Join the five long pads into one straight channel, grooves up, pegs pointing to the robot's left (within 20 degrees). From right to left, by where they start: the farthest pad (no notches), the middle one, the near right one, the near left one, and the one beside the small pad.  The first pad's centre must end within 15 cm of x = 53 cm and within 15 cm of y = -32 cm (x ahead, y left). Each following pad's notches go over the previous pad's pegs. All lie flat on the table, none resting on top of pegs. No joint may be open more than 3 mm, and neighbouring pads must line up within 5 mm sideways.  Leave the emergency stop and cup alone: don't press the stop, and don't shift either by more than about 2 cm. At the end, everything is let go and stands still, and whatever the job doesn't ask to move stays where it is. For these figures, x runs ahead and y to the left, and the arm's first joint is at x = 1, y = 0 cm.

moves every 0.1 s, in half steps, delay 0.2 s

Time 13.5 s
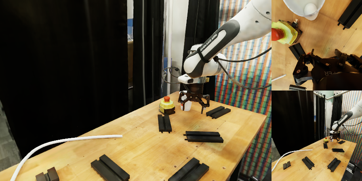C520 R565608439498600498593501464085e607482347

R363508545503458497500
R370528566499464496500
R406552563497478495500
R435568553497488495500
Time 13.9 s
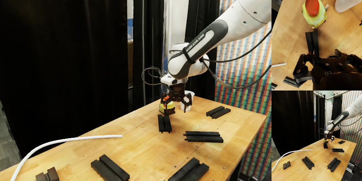C520 R545606439498600501599502485085e602484349

R466566537497494495500
R486556526497498495500
R496536517
R501522512
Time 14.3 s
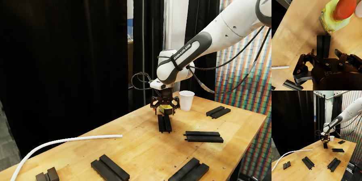C520 R534616445498600499600502493085e597494358

R502510508
R501502506
R501500506503500495500
R503500505503500495500
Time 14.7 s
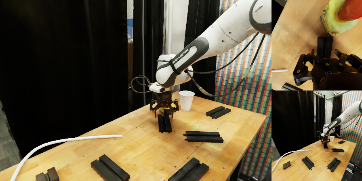C520 R533618446498600499600502493085e596497361

R503500505503500495500
R503500505503500495500
hold
hold
hold
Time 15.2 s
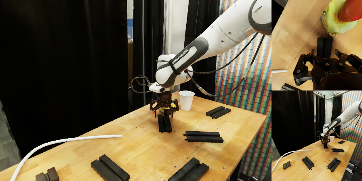C520 R534618447499600500600501493085e595497361

hold
hold
hold
hold
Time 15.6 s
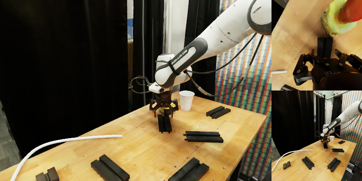C520 R534618447500600500600500493085e595497361

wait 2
R502508500
R502516501
R502522501
R500528502
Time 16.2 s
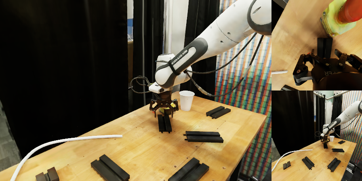C520 R534619447500600500600500493085e595497361

R499524502
R497520505
R496514507
R494508508
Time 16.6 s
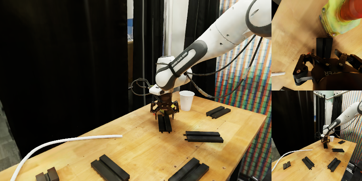C520 R535622446501600499600499493085e595498362

R492506508
R492504508
R492504508502498501460
R493506506502498501460
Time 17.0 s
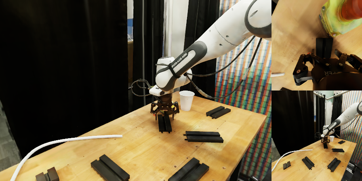C520 R535622446501600499600499493085e595499362

R495506503502500501460
R499504502500500502460
R500496500500500500460
R502494500500500500460
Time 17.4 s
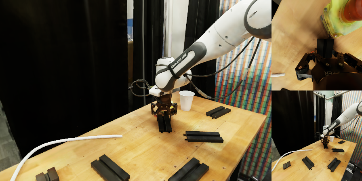C520 R534623447500600500600500493064e594499362

R502492500500500500460
R502492500
R502488500
R501486498
R501476498
R503466497
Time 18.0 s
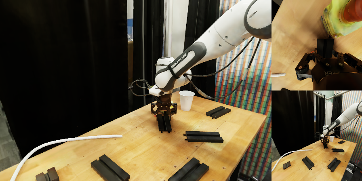C520 R534622448500600500600500493064e594499362

R508436492498504500490
R515408484498508499490
R561410456496530499490
R604424430496550499490
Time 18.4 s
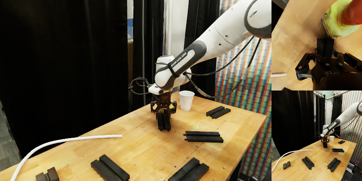C520 R533619449500600502600500492064e595497361

R652454425494572501490
R684480429494586501490
R693494449497594503490
R691502464497598503490
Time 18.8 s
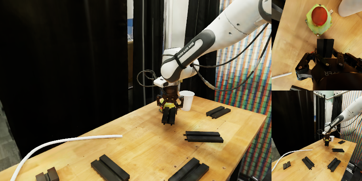C520 R545611447501600501595499468064e599490355

R673508475499588504490
R655514484499576504490
R612522486499554504490
R578528489499536504490
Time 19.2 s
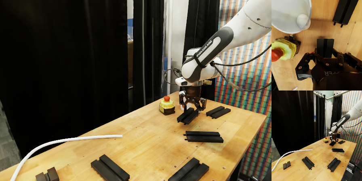C520 R574613446502600500571498429064e606485351

R541526490500522506490
R518528491500512506490
R508524492500506506490
R506518490500504506490
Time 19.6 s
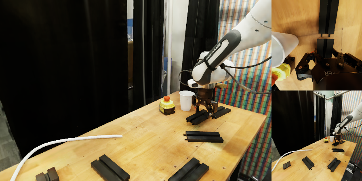C520 R588618447503600500556499417064e609485352

R504510491500504506490
R503504489497504505490
R501500487497504505490
R499498488497504505490
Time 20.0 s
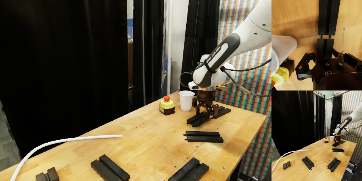C520 R589620447502600501556499417064e609486353

R499496488497504505490
R499496488497502505490
R501496489
R501496489
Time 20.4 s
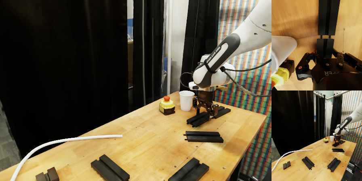C520 R589621447502600500555499416064e609486353

R499496490
R499496490
R499496490
R500494492
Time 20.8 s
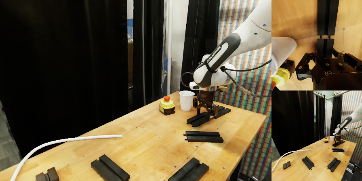C520 R589621447500600500554500416064e610486353

R500494494
R501494496
R501496498
hold
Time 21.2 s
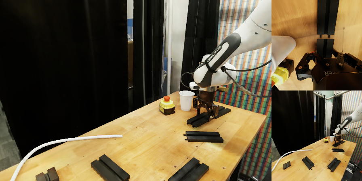C520 R589620446500600500555500417064e610486353

hold
hold
hold
hold
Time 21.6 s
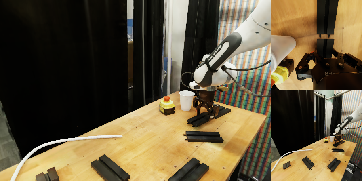C520 R589620446500600499555499417064e610486352

hold
R499506504
R500510506
R502510510
R505510511
R515512519
R525514525
R525514527
R522514530
R513514528
R506514525
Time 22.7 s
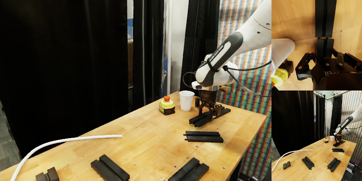C520 R592620447500600499555499417064e611486352

R501514522500500500521
R499514521500500500521
R499512521500500500521
R501512520500500500514
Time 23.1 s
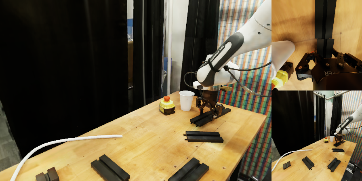C520 R594620447500600499555499416067e611486353

R505512519500500500505
R508512515
R516508515
R522504515
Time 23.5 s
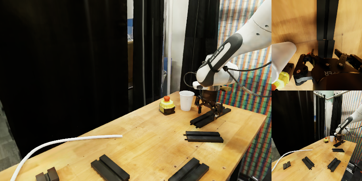C520 R594622450500600500555500416085e612488355

R532502519
R536502522
R536502522
R534504522
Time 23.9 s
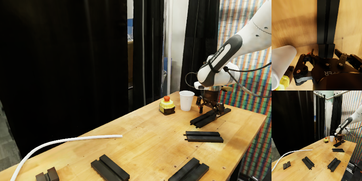C520 R598622452500600500555500417085e613489356

R525504516
R517504512
R508502508500500500460
R501502504500500500460
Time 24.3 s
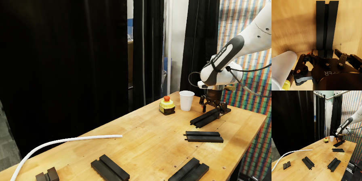C520 R603623455500600500555500416085e614490357

R499500502500500500461
R498500500500500500470
R498500499500500500478
R498500499500500500478
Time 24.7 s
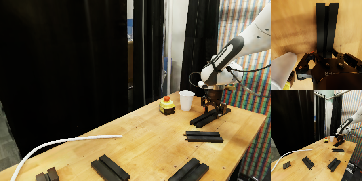C520 R604623455500600500555500416064e614491358

R498500499500500500478
hold
R498500499500500500520
R498500499500500500520
R498500499500500500520
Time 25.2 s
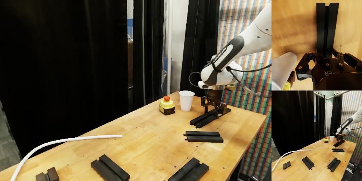C520 R604623455500600500555500416064e614491358

R498500499500500500513
hold
hold
hold
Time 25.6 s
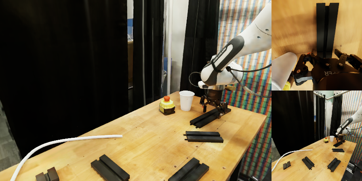C520 R603623455500600500555500416084e614491358

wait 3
R502488500
R502478500
R501446496500504500500
R500416492500506500500
R482404447500524500500
R467404403502540500500
R453430355501560498500
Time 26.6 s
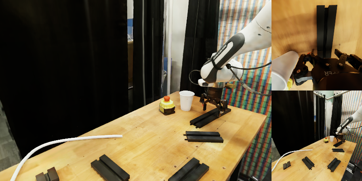C520 R603616455499600499553500415084e614487354

R449454321500570498500
R449472307501576498500
R454480308505578497500
R461496322507568496500
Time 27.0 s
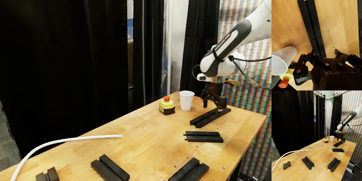C520 R593609436499600497525497403084e611478341

R465510336508558498500
R477526376508538500500
R488538412508524500500
R498536451508512500500
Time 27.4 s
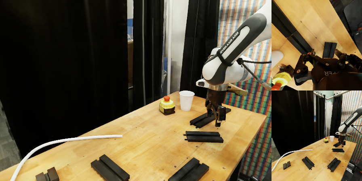C520 R586611412500600496496496400084e610472327

R502534477508508500500
R502524491508506500500
R500520500508504500500
R499514502508504500500
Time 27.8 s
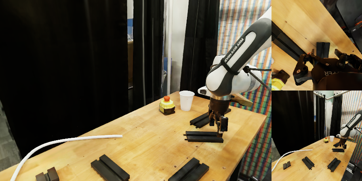C520 R586616406500600496492496400084e609471325

R499510504506502500500
R499506504506502499500
R499504504506502499500
R499502504506502499500
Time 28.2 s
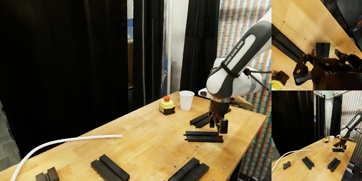C520 R586617406500600497491497400084e609472326

R499502504506502499500
hold
hold
hold
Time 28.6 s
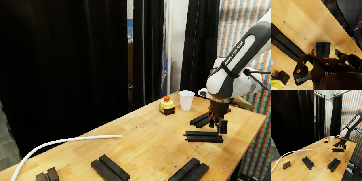C520 R586617406500600499490499400084e609472326

hold
hold
hold
hold
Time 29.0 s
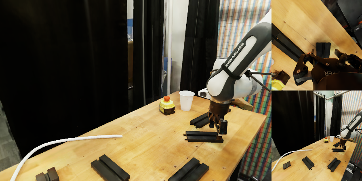C520 R586618406500600500490500400084e609472326

R502508501
R505516503
R505522503
R505528503
R505526503
R505524503
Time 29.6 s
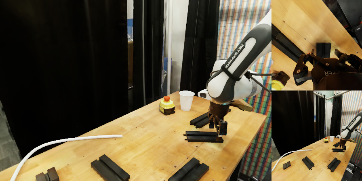C520 R586619406500600500491500400084e609472327

R507518504
R507514504
R507510504
R508506506
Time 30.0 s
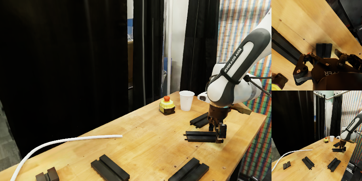C520 R585623406500600500491500400084e609473330

R508504506
R508502506
R508502506500500500460
R508502506500500500460
